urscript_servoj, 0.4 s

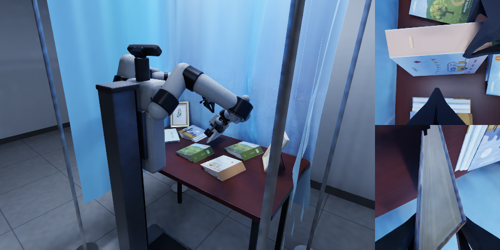R joints -43 53 -62 -109 -73 -13 -23, 490 -65 121, 55 46 -69, -6 85 52, 35. L joints -65 29 -58 -86 16 36 -59, 537 4 213, 9 -45 -89, -100 -1 -9, 0. Camera -636 -760 626, 72 60 -34, 64 -77 0
servoj([-0.7529, 0.9280, -1.0738, -1.9037, -1.2717, -0.2331, -0.4068]) # right
rq_move(157) # right
servoj([-1.1405, 0.5003, -1.0072, -1.4974, 0.2846, 0.6210, -1.0261]) # left
rq_move(255) # left

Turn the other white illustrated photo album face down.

servoj([-0.6427, 0.7595, -0.9677, -1.6269, -1.3024, -0.3573, -0.0806]) # right
rq_move(189) # right
servoj([-1.0024, 0.6544, -0.9946, -1.6577, 0.3770, 0.6212, -0.7175]) # left
